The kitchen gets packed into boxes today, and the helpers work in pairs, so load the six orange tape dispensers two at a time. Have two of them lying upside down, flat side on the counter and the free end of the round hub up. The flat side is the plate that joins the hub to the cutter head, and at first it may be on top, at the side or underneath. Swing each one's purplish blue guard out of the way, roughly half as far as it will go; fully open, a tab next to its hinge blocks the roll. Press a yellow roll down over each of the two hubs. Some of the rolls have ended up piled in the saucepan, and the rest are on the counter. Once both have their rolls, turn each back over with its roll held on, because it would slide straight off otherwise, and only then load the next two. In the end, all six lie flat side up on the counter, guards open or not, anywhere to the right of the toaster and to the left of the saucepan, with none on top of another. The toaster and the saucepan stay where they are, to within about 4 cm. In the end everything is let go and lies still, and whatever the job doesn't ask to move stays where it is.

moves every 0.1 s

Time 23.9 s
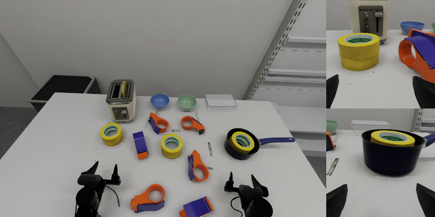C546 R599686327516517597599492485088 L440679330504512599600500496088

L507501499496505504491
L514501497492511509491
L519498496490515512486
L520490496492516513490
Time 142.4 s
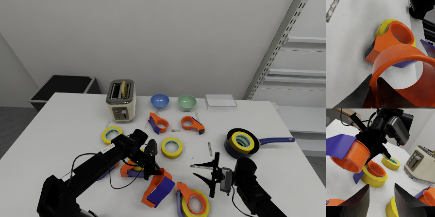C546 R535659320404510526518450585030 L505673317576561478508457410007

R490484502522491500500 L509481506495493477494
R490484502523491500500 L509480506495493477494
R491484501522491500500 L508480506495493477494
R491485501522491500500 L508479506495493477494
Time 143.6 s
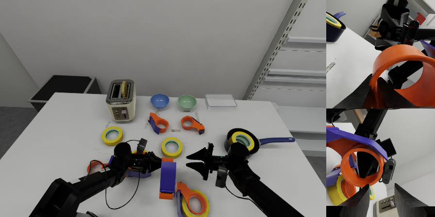C546 R526647322400500504501409541030 L510660323600502495497440420007

L500498501
L500497501
L500497500
L500497501
L500497501
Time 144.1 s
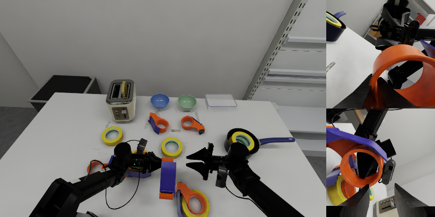C546 R526647322400500503501409541030 L510660323600502495497440420007

L500497500
L500497501
L500497501
L500497500
R488500500 L500497500
R476501499499501500500 L500497501
R481500501 L500497501
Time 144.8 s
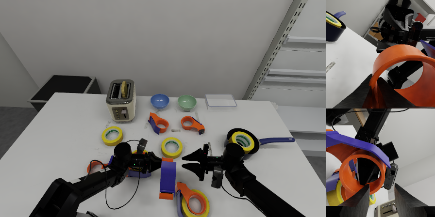C546 R521647321400501502500409542031 L510660323600502495497440420007

R484499503 L500497501
R483498502 L500497501
R484499501 L500497501
R486500502 L500498501
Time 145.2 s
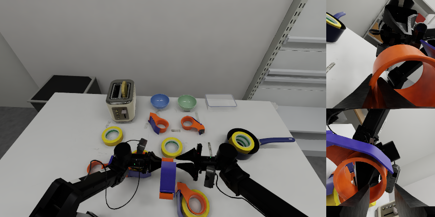C546 R515648321400501503500409542031 L510660323600501495497440420007

R488499502
R490499502
R491499502
R491499502
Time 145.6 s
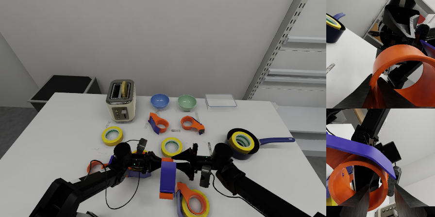C546 R511648321400501503500409542031 L510660323600501495497441419007

R492499502
R492499502
R494499501
R496499501499501500469
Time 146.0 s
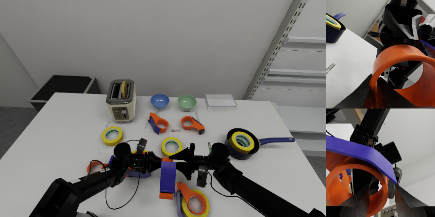C546 R509648322400501503500409542031 L510660323600501496497441419007

R498499501499501500469
R499500501499501500482
R500501501499501500493
R500501501499501500493
R499501501499501500493
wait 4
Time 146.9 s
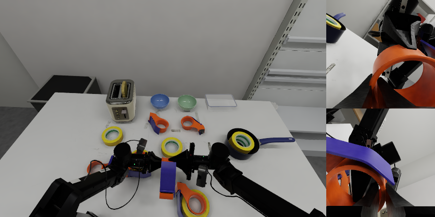C546 R509647322400501503501410543007 L510660323600501496497441419007

L500499499500500500526
L500499499500500500526
L500501500500500500519
R501498499 L500502500
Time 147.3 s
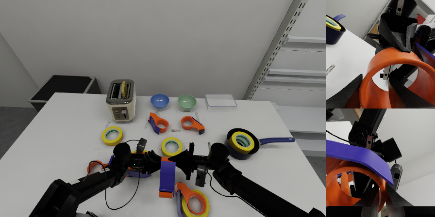C546 R509648322400502505501410543007 L510659323600500496497442419031

R501498498 L500502500
R501499498 L500503500
R500499499 L500503500
R507499499 L488503500
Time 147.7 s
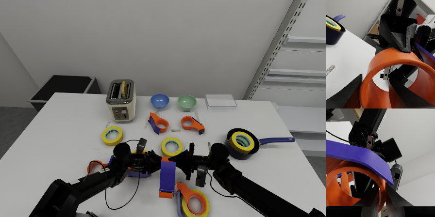C546 R509648322400502505501410543007 L510659323600500497498442419031

R514498498 L476503501
R524501499500500497494 L468504501500497503496
R530504500499500493494 L466505500501495504500
R534511501496502486494 L468510501501489508486
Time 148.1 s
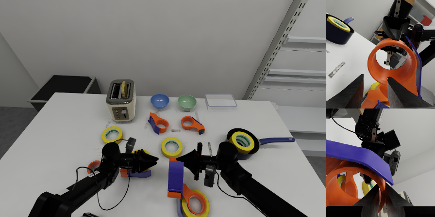C546 R518649323401508508497411545007 L498659325600503504505443418026

R534514502494502482494 L471514503501485510488
R535517501494503480494 L472516504501483512486
R535518500493503480494 L471518506500482513491
R535517500494503480494 L471517505500483515493
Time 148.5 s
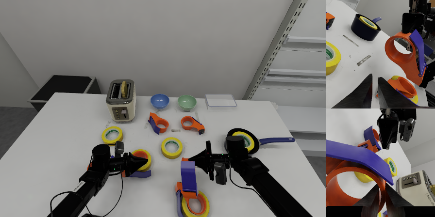C546 R531654326407533513478418553007 L487663326595517526531447421007

R535516500494502480494 L471515505501485517500
R536516499493502480494 L472513504501487519495
R536515499493503480494 L472513503500488520500
R535514499493503481494 L472513503499491521500
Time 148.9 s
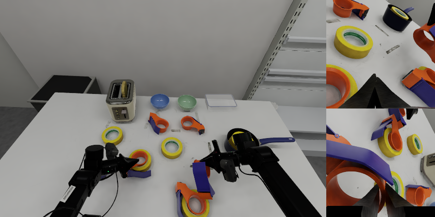C546 R544660328418556514463429560007 L478667328584535541553457427000

R535513500493503481494 L472512503499492521500
R535513500493503481494 L473512502498495522500
R535513500493503481494 L473512501497496522500
R535513500493504482494 L473511501496498522500
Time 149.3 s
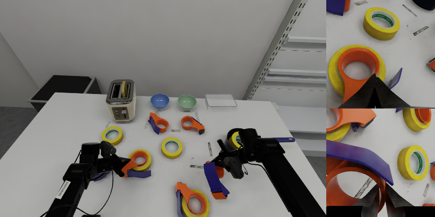C546 R559667330439578514448448568007 L466671330565560547571474434000

R535513500493504482494 L474511500494499523500
R535512500493504482494 L474510500493502522500
R535512500493504481494 L474510499493503522500
R535513500493504481494 L475510499492505521500
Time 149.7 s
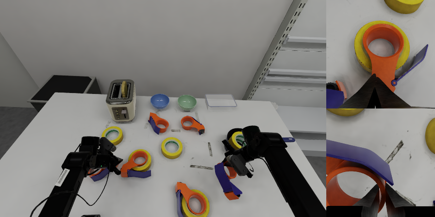C546 R573672332462592510443468575007 L456675331546579541575490435000

R535513501492505481494 L476509499491506520500
R536512501492505481494 L476509499489507519500
R536512500492505481494 L476509498489508519500
R534517499493505483494 L477508497488509517500
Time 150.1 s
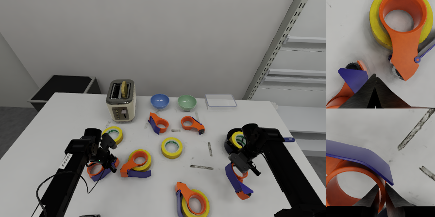C546 R587678334488599504442489581007 L447678332527592527571500430000

R531523500493504484494 L478507497488510516500
R520517499495503490494 L486505497491507510500
R509523498497501495494 L486505497490508510500
R503531497 L483505498488509511500
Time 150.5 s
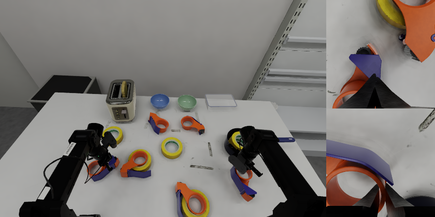C546 R594687334501600500445500583007 L440680333514598514564502423000

R501524498 L488504497490507509500
R500515499 L487504495490508509500
R499514498 L484504497488510511500
R500514496 L488504497490507508500
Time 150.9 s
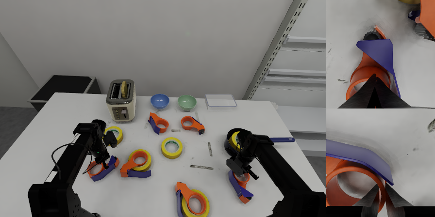C546 R594694334501600500445500584007 L434682333500600502556501417000

R500511497 L496502495494504503500
R500506497499499501520 L501499495497501500500
R499504497498499501520 L501500496
R499503496498499501515 L501500497
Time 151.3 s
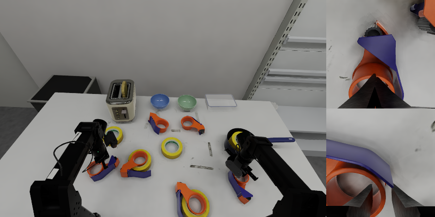C546 R594696334501600501445500584024 L433682333498600500555501416000

R499501496 L501500497
R499501496 L501500497
R499501497 L501500497
R499501496 L501500497
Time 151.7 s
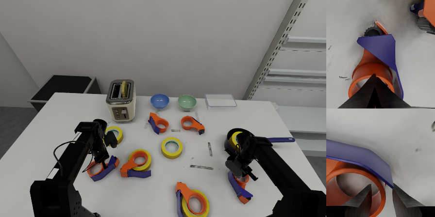C546 R595696334501600501445500584025 L433682333498600500555501416000

R499485496 L501500497
R499470496 L501500498
R498473495
R498481480497499501490
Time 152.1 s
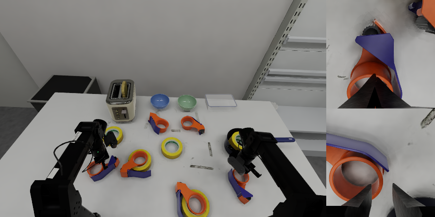C546 R595688334501600502445499584024 L433682332498600499555500416000

R499484470496499501490
R499485470497499501494
R499493472497499501483
R500498474497499501483
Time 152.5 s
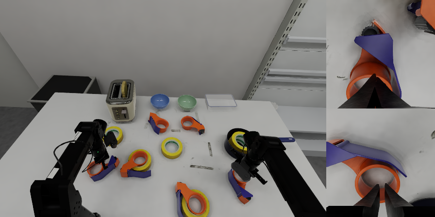C546 R595683326501600502445499584006 L434682332499600499555499416000

R500500477497499501494
R499500481497499501500
R499500484497499501500
R499500485
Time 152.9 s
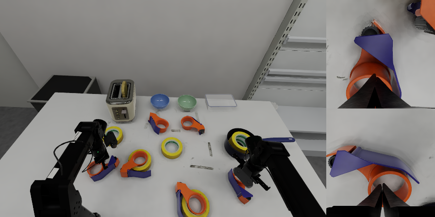C546 R595683320502600501445500584000 L434682332499600498555499416000

R499500486
R500500487
R500500487
R499500488
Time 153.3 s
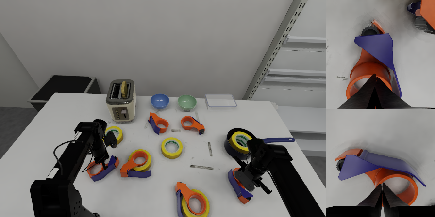C546 R595682317502600501446500584000 L434682332499600498555499416000

R499500490
R499500493
R499500495
R499500495
R499500495
R499500495
R499500495
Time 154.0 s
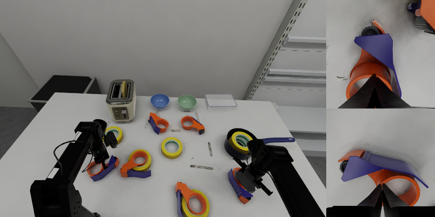C546 R595682316502600501445500584000 L434682332499600498555499416000

R498500495
R498500497
R498500498
R498500498
R499500498
R498500499
R498501499
R498501499
R498500499
R498500499
R498500499
R498500499
R500510500 L500509497
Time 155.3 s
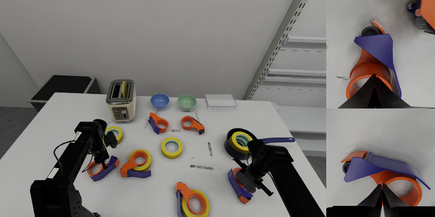C546 R595682315502600499445501583000 L434682332499600498555499416000

R502520501 L500518493
R501522502 L500521493
R499518504 L500519497
R490510506 L502511491
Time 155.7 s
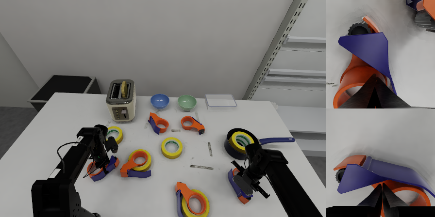C546 R595690315501600498444502583000 L434689329499600497554498416000

R482504508 L504505482
R479501509 L504500478
R479500510 L502501478
R480499512 L501502477
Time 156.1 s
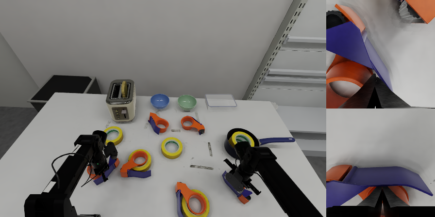C546 R587691318502600498443502582000 L435690322499600499554500416000

R481499512 L501502477
R488486508501502501514 L501487486500500500514
R495472505501502501505 L501472495500500500505
R501473507501506502511 L508473512501501499516
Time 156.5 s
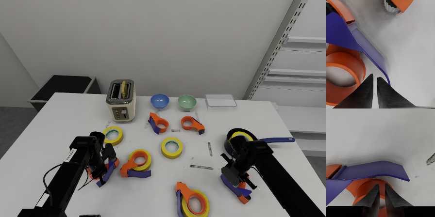C546 R584684322501600500445500584006 L435683319499600500554500416008

R503483511500511503508 L515482522501502498514
R504488515500513503507 L520489528501502497510
R504490516500514503515 L521491530503502497517
R504492516500514503514 L522494530503502497516
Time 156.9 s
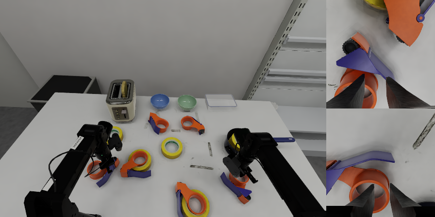C546 R586680328498600501459498591022 L442679330502600502550500413030

R504494516500514503508 L523495530502502497508
R502496511501510503500 L516496521
R503496511501510503509 L518498520502501498505
R504495515501511503509 L522498523503502498505
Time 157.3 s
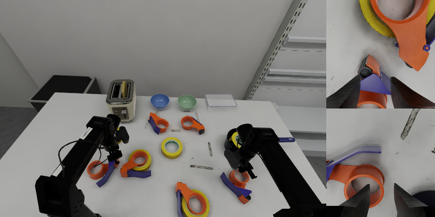C546 R588678333496600502471497596031 L450677339505600503547501412037

R505495518501513503506 L527499527502502497500
R503497512500510503500 L520499520502501498500
R504497512500510503500 L521500519502501498500
R506496514501511503500 L526500521502502497500
